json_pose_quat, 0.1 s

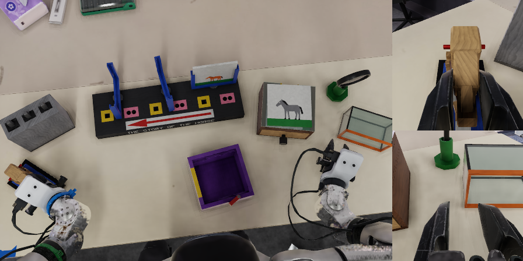R 260 -345 46, 86 -39 -34, -42 -91 -1, 28. L 249 382 62, 57 72 -40, 79 -61 2, 21. Camera 70 17 958, 28 -3 -96, -11 -99 0
{"right": {"position": [0.260, -0.345, 0.046], "rotation": [0.118, 0.799, -0.178, 0.562], "gripper": 0.028}, "left": {"position": [0.249, 0.382, 0.062], "rotation": [0.235, -0.748, -0.373, -0.497], "gripper": 0.021}}

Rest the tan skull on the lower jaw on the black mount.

{"right": {"position": [0.256, -0.352, 0.045], "rotation": [0.127, 0.799, -0.180, 0.559], "gripper": 0.027}, "left": {"position": [0.244, 0.384, 0.058], "rotation": [0.242, -0.753, -0.365, -0.491], "gripper": 0.000}}
